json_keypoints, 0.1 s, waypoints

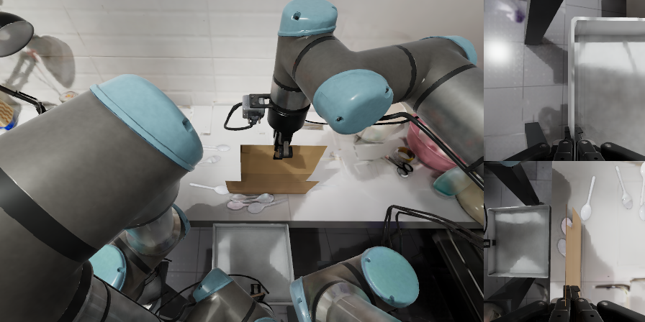R 250 -83 306, 3 0 -100, 100 0 3, 3. L -21 -35 -75, 31 0 -95, 95 0 31, 4. Camera -108 9 750, 61 -1 -80, 0 -100 1
{"right": {"points": [245.6, -82.9, 425.6, 238.2, -83.1, 305.3, 260.9, -83.0, 306.1]}, "left": {"points": [-58.0, -34.9, 39.5, -9.7, -34.7, -71.0, -32.6, -34.6, -78.4]}}

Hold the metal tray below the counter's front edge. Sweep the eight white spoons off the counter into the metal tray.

{"right": {"points": [179.4, -82.9, 424.3, 174.6, -83.5, 304.0, 194.6, -83.4, 304.9]}, "left": {"points": [-58.3, -34.6, 39.4, -11.9, -34.4, -71.7, -30.9, -34.3, -77.8]}}
